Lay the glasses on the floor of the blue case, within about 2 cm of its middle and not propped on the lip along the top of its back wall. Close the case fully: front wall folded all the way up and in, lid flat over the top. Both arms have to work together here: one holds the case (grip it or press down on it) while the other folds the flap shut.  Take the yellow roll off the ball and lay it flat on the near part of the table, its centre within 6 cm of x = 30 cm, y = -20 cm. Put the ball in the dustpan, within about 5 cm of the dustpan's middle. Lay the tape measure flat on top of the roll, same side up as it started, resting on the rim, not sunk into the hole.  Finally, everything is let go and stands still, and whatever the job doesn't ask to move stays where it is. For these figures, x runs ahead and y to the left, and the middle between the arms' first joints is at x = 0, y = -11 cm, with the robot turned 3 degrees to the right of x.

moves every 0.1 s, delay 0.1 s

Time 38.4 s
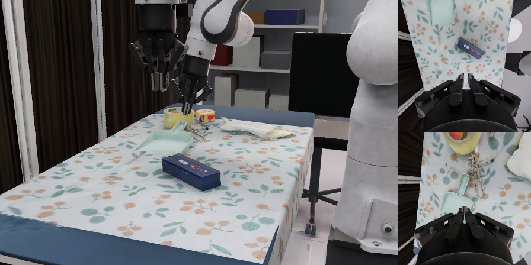C516 R492573572478597494598522504001e591441553 L482538483501600500593499464012e583431436

R504501545500512491499
R503502546500512491499
R503502546500512491499
R502502546500512491499
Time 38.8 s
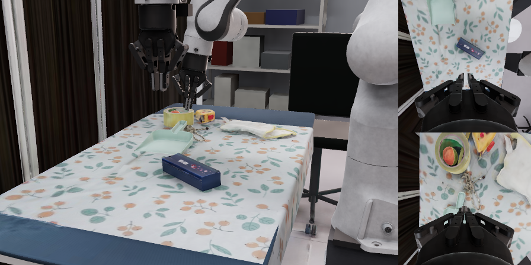C516 R493573586484599497599516493001e589442555 L482538483501600500593499464012e583431436

R502502546500512491499e484510512
R502503546500512491499e483511513
R502504544500511492499
R501504538499510493499
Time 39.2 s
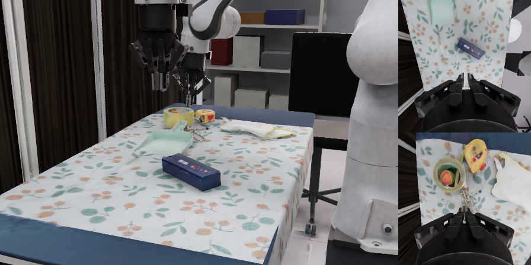C516 R494574601490600500598510482001e585444558 L482538483501600500593499464012e583431436

R500504530499509493499
R500502518499506494499
R500502514499505495499
R501501512499505495499
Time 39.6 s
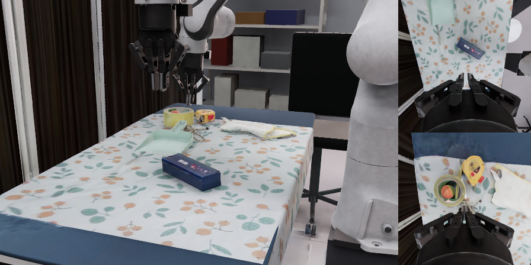C516 R494575610494600500597506475001e581447560 L482538483501600500593499464012e583431436

R502500513499505495499
R503500513499504496499
R503499512500504496499
R503499511499504496499
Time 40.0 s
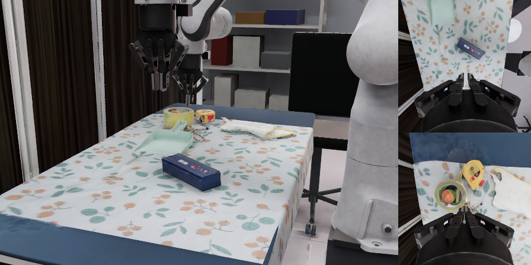C516 R493576614496600500596504472001e579449561 L482538483501600500593499464012e583431436

R503499510499504496499
R503498510499504496499
R503498507499503496499
R502498504499502497499
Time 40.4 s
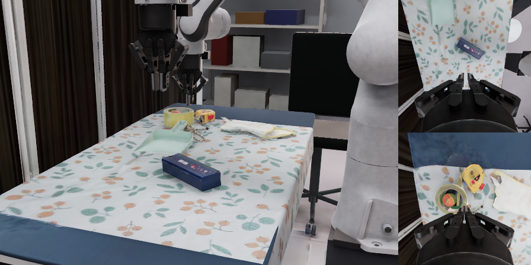C516 R493577617497600501595503469001e578450562 L482538483501600500593499464012e583431436

R502497501499502497499
R503497500499502497499
R503497500499501497499
R503496500
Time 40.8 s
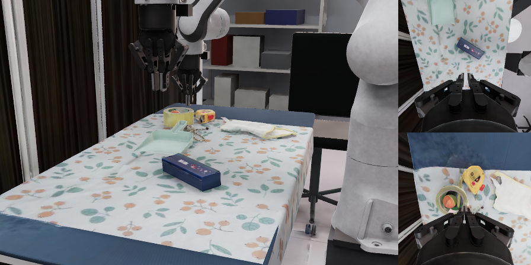C516 R493577617498600501595502469001e577450562 L482538483501600500593499464012e583431436

R502496500
R502497500
hold
hold
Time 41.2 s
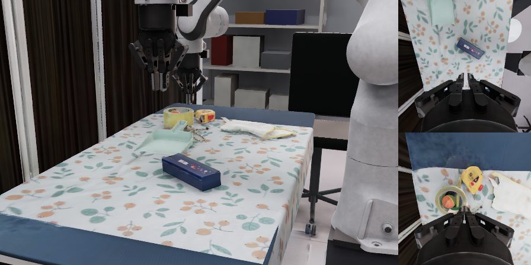C516 R494576618500600500595500468001e577450562 L482538483501600500593499464012e583431436

hold
hold
hold
R502510503500500501531
R503517506500500501531
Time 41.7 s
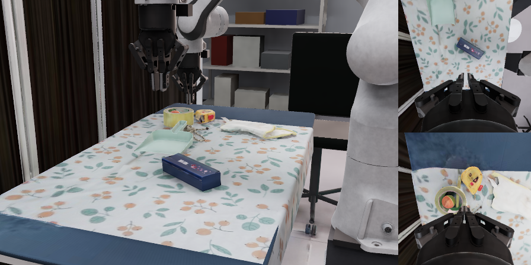C516 R494576618501600500595499468002e577451562 L482538483501600500593499464012e583431436

R503519507500500501528
R501522508500500501519
R499522507500500502511
R496521505499500503500
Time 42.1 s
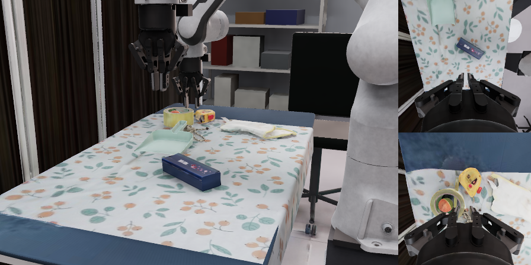C516 R496580619503600501594497467030e575452562 L482538483501600500593499464012e583431436

R494516503499499504500
R493514502499499504500
R493513502499499504500
R494515502499499504500
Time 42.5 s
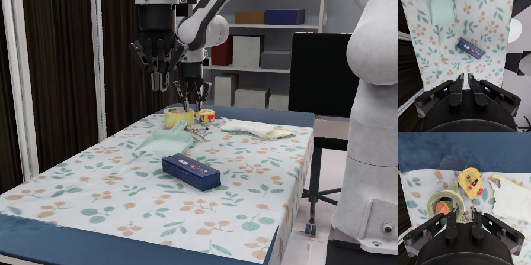C516 R496583620503600501594497467032e573454563 L482538483501600500593499464012e583431436

R494518502499499504500
R494520501499499503500
R495518501499499503500
R496516501499499503500
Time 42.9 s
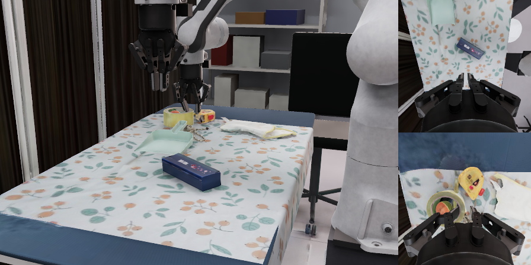C516 R496585620503600501594498467032e573455563 L482538483501600500593499464012e583431436

R496512501498499503500
R496509501498499503500
R496507501498499503500
R496507501498499503500
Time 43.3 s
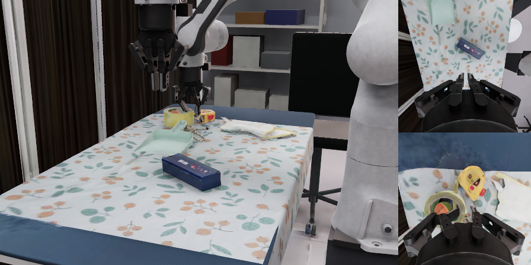C516 R496587620503600501594498467032e572456563 L482538483501600500593499464012e583431436

R496506501499499503500
R497505501
R498503500
hold
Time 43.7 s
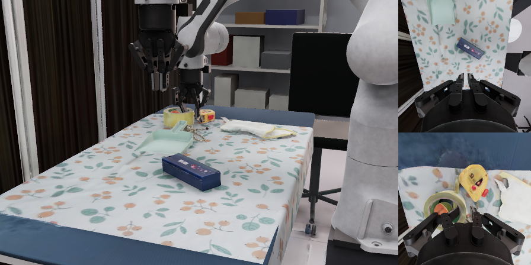C516 R495589620501600500595499467032e571456564 L482538483501600500593499464012e583431436

R498497499
R499495500
R500496500
R501496500
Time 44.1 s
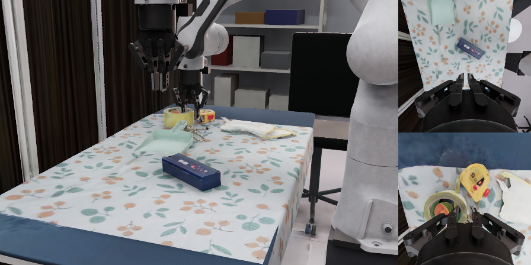C516 R495590620500600500595500468031e571457564 L482538483501600500593499464012e583431436

R501497500
R502497499
R502497499
R502497499
R502498499
R503499499
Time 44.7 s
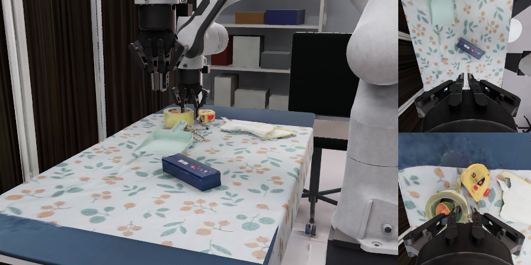C516 R494589620500600500595500468031e571457564 L482538483501600500593499464012e583431436

R503499499
R503500499
R503500499
R503500498
R503500498
R502500498
R501500499
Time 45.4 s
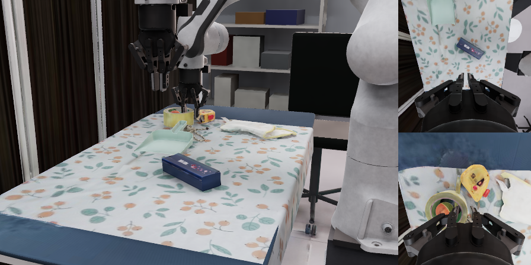C516 R495589620500600500595500467031e571457564 L482538483501600500593499464012e583431436

hold
hold
hold
R500500499500500499468
R500500499500500499468
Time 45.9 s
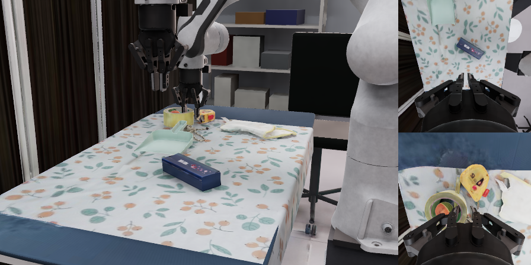C516 R495589620500600500595500467030e571456564 L482538483501600500593499464012e583431436

R500500500500500500471
R500500501500500500480
R498479501500500500484
R496458501500500500484
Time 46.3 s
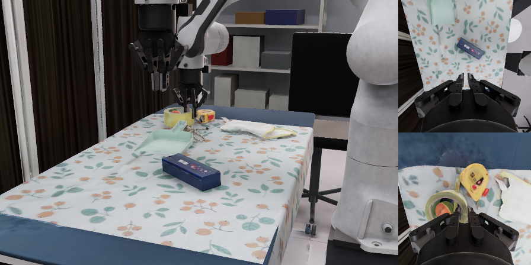C516 R495589620500600500595500468016e572456564 L482538483501600500593499464012e583431436

R496438499500500500484
R497425497
R504435487
R511450477
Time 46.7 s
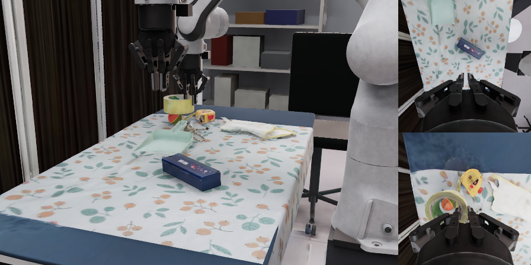C516 R495574619501600499595499468016e578450562 L482538483501600500593499464012e583431436

R520474467
R526491461
R529500458
R528502460
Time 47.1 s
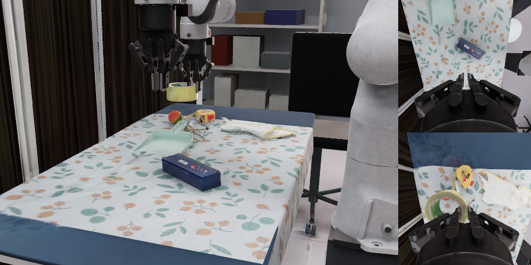C516 R499565610502600498595498468016e588443560 L482538483501600500593499464012e583431436

R526500462503501502490
R525498463502501503490
R524496463502501504490
R524496463502501504490
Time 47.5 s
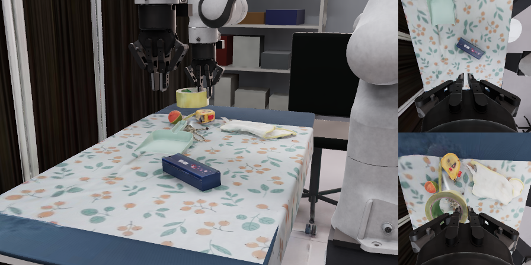C516 R509567597504600499595496468016e597438559 L482538483501600500593499464012e583431436

R524496463502501504490
R523496462501501504490
R522496462501500505490
R521496461501500505490
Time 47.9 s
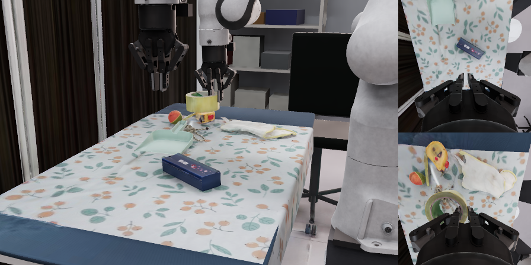C516 R516568587504600499595496468016e604435559 L482538483501600500593499464012e583431436

R521495461501501505490
R521495460501501505490
R520495460501501505490
R519495460501501505490
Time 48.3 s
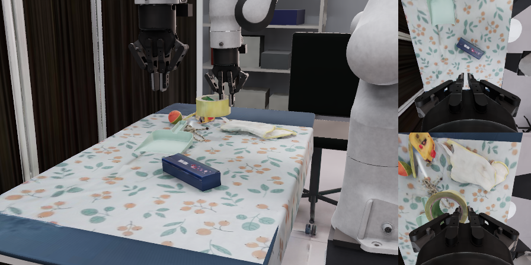C516 R524568575504600500595496468016e613433561 L482538483501600500593499464012e583431436

R519496460500501505490
R519496460500500505490
R519496460500500505490
R519496460501501505490
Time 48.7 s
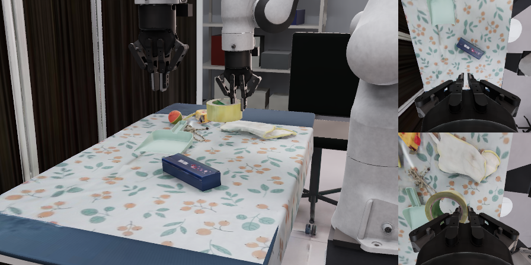C516 R532569563504600499595496468016e620432562 L482538483501600500593499464012e583431436

R518496460501501505490
R518496460501501505490
R518496461500501505490
R518496461500501505490
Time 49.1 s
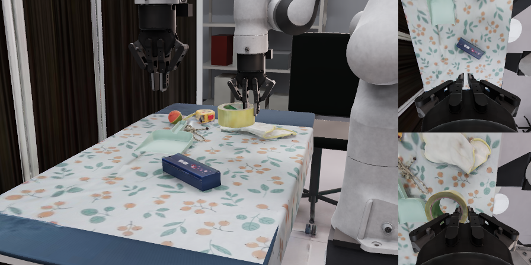C516 R540569551504600500595496468016e626431562 L482538483501600500593499464012e583431436

R517500462500501505490e518500495
R516505463500501505490e511499493
R510517471500501505490
R504527482500502504490
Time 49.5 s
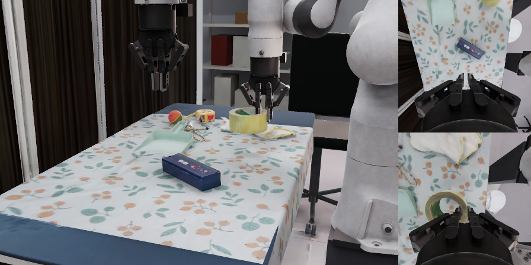C516 R547571540503600501595497469016e630431562 L482538483501600500593499464012e583431436

R498525490499502503490
R494527495499502502490
R491527496
R489525496
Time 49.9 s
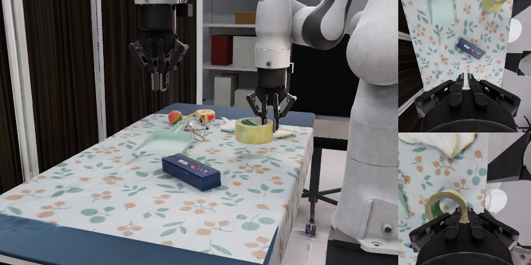C516 R550577538502600500595498468016e625431559 L482538483501600500593499464012e583431436

R489521496
R489518497
R489515497
R488514498
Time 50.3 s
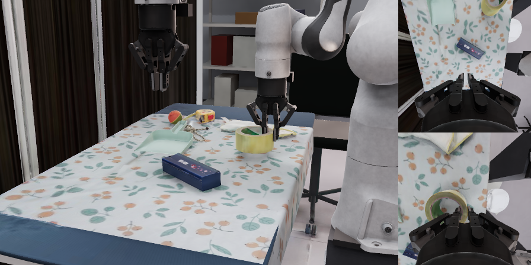C516 R550583537502600500594498467016e618432556 L482538483501600500593499464012e583431436

R487512498
R487511498
R487510498
R487509498
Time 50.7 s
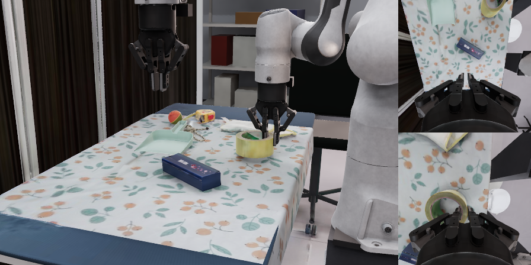C516 R550586537503600500594498467016e615432554 L482538483501600500593499464012e583431436

R487509498
R486507498500500503490
R486505498500500503490
R486504498
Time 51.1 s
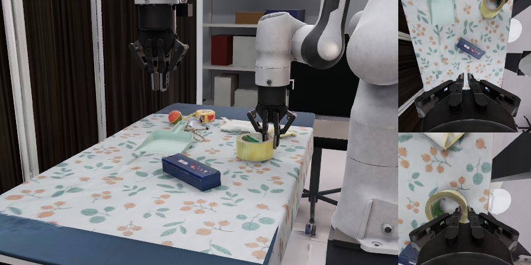C516 R551588537502600500594498467016e612433553 L482538483501600500593499464012e583431436

R486502498
R486502498
R488502498
R491502499
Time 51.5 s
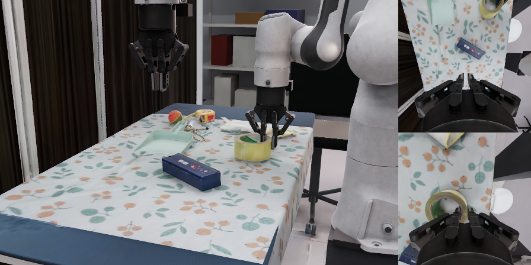C516 R549588537501600500594499467016e611433552 L482538483501600500593499464012e583431436

R495502499
hold
hold
hold
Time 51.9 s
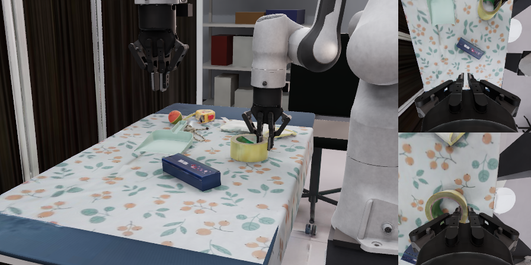C516 R547589537500600500594500467016e609434551 L482538483501600500593499464012e583431436

R502500500
R502500500500500500540
R502500500500500500540
R502500500500500500540
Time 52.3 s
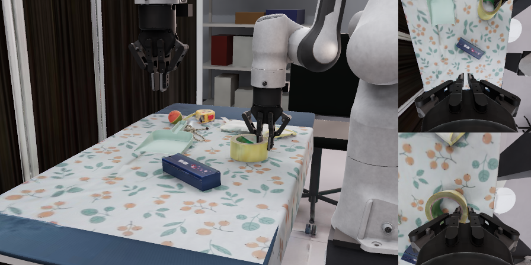C516 R547589537500600500594500467025e609434551 L482538483501600500593499464012e583431436

R502500500500500500540
R502479500500500500540
R502458500500500500532
R498444506500500500524
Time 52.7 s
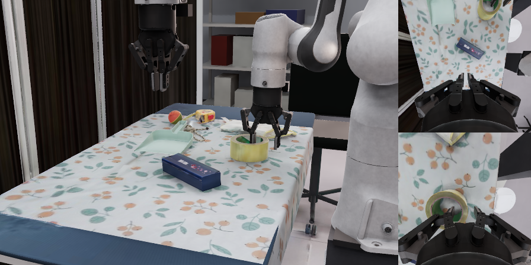C516 R547588537500600500595500468055e611433552 L482538483501600500593499464012e583431436

R493434514500501500515
R485447527500502501507
R481464538
R479482544
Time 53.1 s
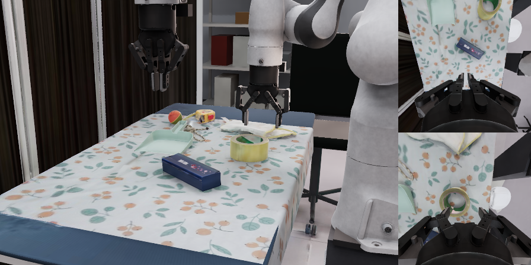C516 R543574538499600499595501468075e624431559 L482538483501600500593499464012e583431436

R478494547
R476499547503499497500
R473501546503499497500
R471502546503499497500
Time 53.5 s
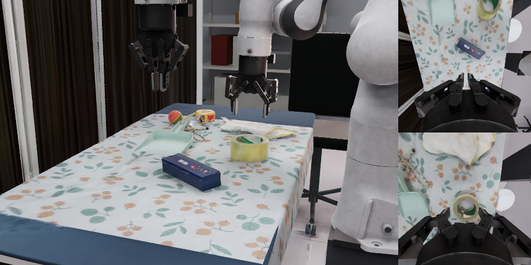C516 R536571549497600498594502467075e624431561 L482538483501600500593499464012e583431436

R471503545502500497500
R471503544502500496500
R472503544502500496500
R471503543501500496500
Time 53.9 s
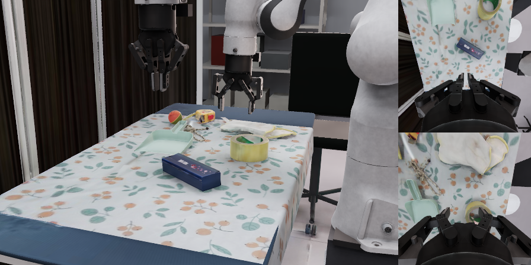C516 R527571560497600499595503468075e617432560 L482538483501600500593499464012e583431436

R471503543501500497500
R471503543501500497500
R472503544501500497500
R472502543501500496500
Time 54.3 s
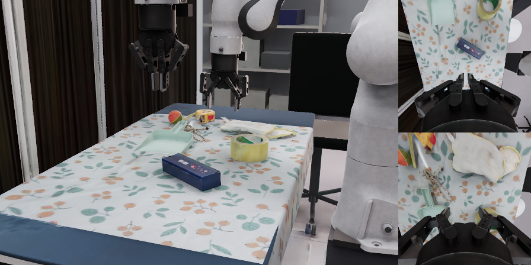C516 R518572571497600500595503468075e608434558 L482538483501600500593499464012e583431436

R472502543500500496500
R471502543500501496500
R471502543500501497500
R471503544500500497500
